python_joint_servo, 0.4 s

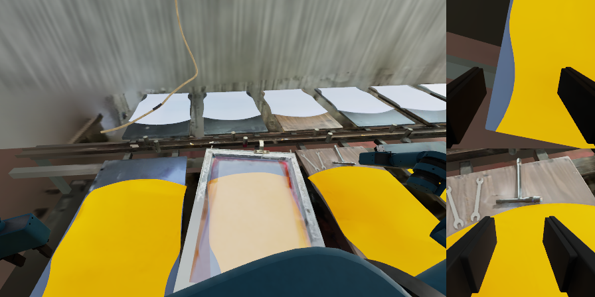R joints 83 -27 83 109 20 -59 -118, 401 -783 147, 63 -35 -69, -48 -88 0, 38. L joints -120 -86 108 -113 -19 140 -30, 452 414 106, 0 0 -100, 2 -100 0, 58. Torso joints 188. Base. Head -20 40. Camera 54 -19 698, 72 -26 -64, -34 -94 0
right.servo_j([1.452, -0.466, 1.441, 1.910, 0.351, -1.025, -2.051])
right.gripper.move(0.038)
left.servo_j([-2.103, -1.506, 1.892, -1.976, -0.336, 2.441, -0.527])
left.gripper.move(0.058)
torso.move(0.188)
base.move(0.000, 0.000, 0.000)
head.move(-0.347, 0.696)

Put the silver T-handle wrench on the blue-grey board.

right.servo_j([1.651, -0.490, 1.266, 1.701, 0.410, -0.931, -2.120])
right.gripper.move(0.036)
base.move(0.000, 0.000, -0.001)
head.move(-0.345, 0.696)
